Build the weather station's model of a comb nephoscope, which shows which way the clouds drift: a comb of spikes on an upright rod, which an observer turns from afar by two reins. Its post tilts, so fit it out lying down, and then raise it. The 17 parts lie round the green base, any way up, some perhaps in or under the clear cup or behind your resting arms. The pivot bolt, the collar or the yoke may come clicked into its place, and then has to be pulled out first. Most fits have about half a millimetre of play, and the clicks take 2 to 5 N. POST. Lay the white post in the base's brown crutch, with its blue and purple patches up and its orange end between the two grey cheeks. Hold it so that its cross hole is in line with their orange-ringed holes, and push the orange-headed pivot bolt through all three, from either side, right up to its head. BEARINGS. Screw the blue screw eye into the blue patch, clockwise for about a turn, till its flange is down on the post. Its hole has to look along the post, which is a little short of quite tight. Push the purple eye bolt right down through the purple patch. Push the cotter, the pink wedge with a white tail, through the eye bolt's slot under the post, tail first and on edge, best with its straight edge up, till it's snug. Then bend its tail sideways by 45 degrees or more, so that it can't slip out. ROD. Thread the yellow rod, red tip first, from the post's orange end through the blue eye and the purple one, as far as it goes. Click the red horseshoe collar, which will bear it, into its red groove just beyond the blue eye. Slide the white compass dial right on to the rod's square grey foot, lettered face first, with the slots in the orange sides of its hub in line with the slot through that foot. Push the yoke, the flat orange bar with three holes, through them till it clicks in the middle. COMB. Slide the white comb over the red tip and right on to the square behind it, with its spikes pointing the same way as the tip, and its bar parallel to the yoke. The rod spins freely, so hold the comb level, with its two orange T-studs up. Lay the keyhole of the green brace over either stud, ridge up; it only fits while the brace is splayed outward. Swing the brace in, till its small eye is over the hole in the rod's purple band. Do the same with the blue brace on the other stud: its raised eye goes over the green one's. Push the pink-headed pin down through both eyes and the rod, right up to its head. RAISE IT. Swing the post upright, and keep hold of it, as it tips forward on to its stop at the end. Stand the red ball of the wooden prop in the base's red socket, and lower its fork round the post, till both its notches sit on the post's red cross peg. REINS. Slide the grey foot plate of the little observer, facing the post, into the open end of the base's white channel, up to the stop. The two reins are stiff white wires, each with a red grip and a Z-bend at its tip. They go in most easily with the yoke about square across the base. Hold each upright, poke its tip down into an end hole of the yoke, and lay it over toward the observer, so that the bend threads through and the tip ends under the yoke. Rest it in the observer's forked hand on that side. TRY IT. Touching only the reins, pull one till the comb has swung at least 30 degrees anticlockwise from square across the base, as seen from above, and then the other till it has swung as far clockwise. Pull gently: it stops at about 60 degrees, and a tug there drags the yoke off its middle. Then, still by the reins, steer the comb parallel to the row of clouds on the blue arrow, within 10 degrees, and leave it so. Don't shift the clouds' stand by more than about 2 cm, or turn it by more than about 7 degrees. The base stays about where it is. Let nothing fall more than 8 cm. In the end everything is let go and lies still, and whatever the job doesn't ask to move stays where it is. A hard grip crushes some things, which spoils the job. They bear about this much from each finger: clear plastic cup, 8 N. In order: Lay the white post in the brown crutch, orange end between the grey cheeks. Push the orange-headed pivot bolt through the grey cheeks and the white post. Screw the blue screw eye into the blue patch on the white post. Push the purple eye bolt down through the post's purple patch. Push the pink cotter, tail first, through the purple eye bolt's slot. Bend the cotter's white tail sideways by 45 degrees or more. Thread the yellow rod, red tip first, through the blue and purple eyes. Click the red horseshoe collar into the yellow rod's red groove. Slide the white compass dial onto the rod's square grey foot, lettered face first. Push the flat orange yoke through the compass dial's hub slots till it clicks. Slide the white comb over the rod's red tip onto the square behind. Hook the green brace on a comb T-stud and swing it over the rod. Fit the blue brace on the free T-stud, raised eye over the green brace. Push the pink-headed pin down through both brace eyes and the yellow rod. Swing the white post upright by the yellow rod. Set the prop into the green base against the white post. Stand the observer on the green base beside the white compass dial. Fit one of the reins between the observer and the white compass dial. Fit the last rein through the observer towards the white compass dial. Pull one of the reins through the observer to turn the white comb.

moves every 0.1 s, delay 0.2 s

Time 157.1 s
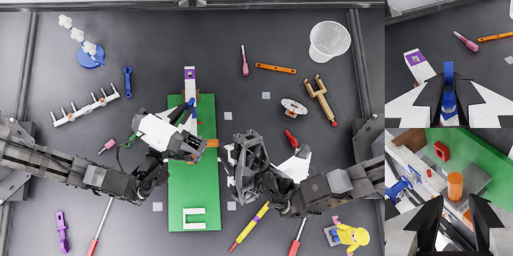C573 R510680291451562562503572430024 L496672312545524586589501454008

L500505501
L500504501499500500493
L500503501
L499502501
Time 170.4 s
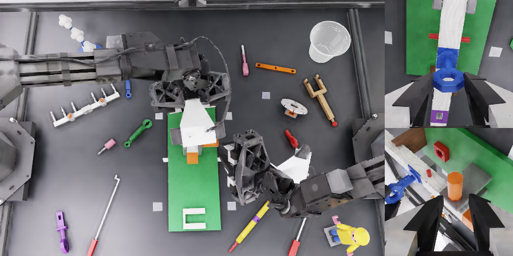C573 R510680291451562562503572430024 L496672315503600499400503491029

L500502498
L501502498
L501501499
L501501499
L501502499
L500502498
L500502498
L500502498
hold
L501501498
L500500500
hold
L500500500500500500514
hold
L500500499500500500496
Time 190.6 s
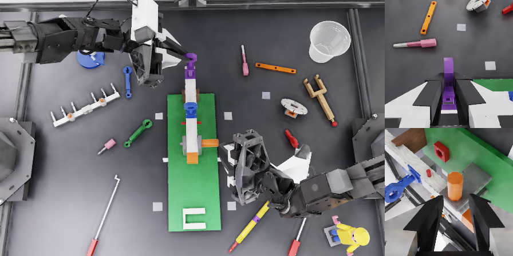C573 R510680291451562562503572430024 L494666337588548504503502400008

L497506500
L497506500
L497506500
L497505500
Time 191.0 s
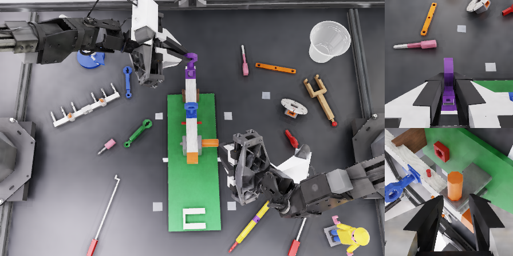C573 R510680291451562562503572430024 L494666337588548504504502400008

L497505500
L497505500
L497505500
L497505500
L498502500
hold
L500498500
hold
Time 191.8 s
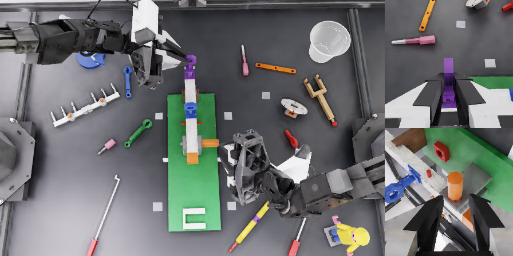C573 R510680291451562562503572430024 L493668337587549503503501400008

L500504500500500499493
L500510500500500498493
L500514500
L500514501
L500509500
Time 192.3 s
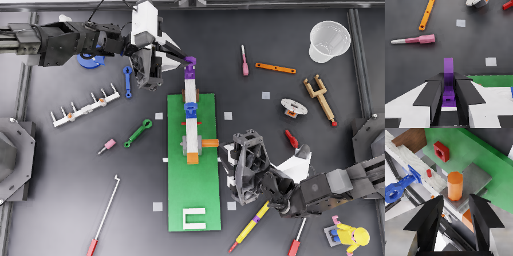C573 R510680291451562562503572430024 L493670337588548504503502400008

L500508500
L500508500
L501509500
L500506500
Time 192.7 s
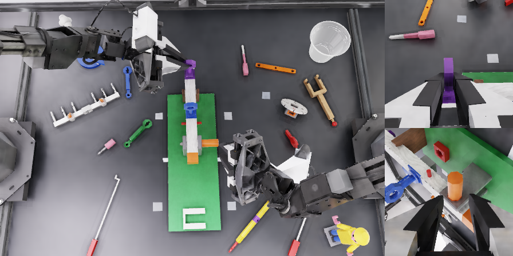C573 R510680291451562562503572430024 L493673337588547504504502400008

L500505499
L499504500500500501493
L499504500
L499504499
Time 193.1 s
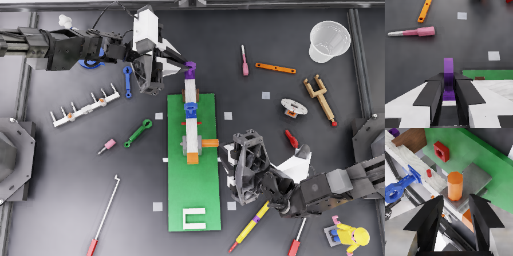C573 R510680291451562562503572430024 L493675337588547504504501400008

L500502500
L500500501500500500493
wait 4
L500501500499500500514
hold
L501500500500500500496
L501498501500499499490
L501498501
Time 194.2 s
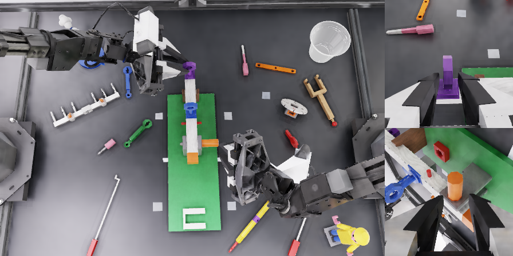C573 R510680291451562562503572430024 L493676337588548503503502400016

hold
hold
hold
L500499499500501500509
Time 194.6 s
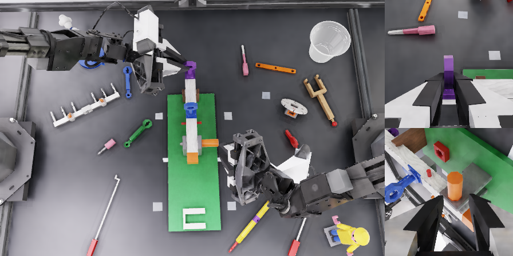C573 R510680291451562562503572430024 L493676337588548504504501400008

L500499500500500500509
L500499500500500500505
hold
hold
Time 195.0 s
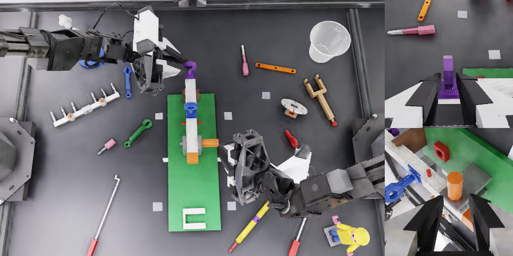C573 R510680291451562562503572430024 L493676337588548504504501400016

hold
L494495499
L488492499
L486489500
L487490502
L489492502
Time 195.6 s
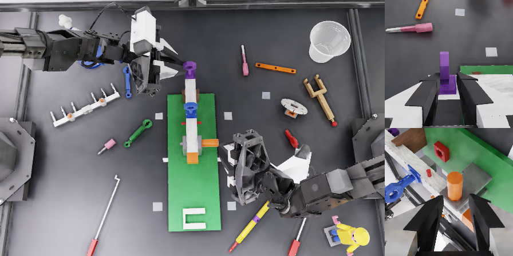C573 R510680291451562562503572430024 L491675336588548503503501400016

L491493502
L491493502
L491494501
L492494501
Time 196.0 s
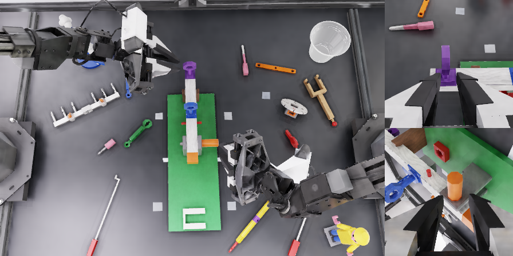C573 R510680291451562562503572430024 L488673337588548504503501400016

L495496501
L497498501
L498498502
L498498502
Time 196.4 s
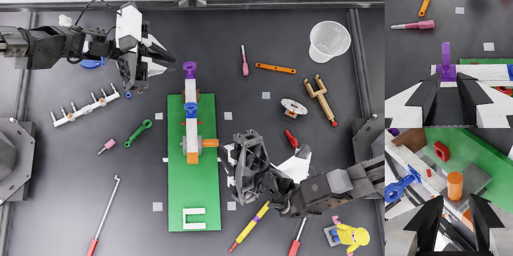C573 R510680291451562562503572430024 L486672336588548504503501400016

L498498502
L498499501
hold
hold
hold
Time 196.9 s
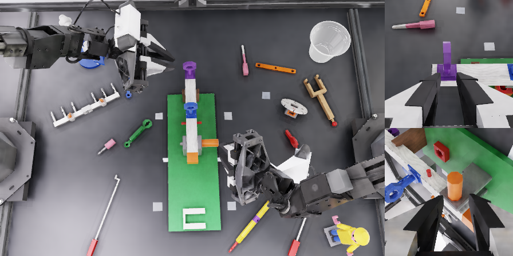C573 R510680291451562562503572430024 L485671337588548504504501400016

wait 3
R503495510497507502500
R506489519494514505500
R508484525492519507500
R508481528490521509500
R507483527490521509500
R507486526490521509500
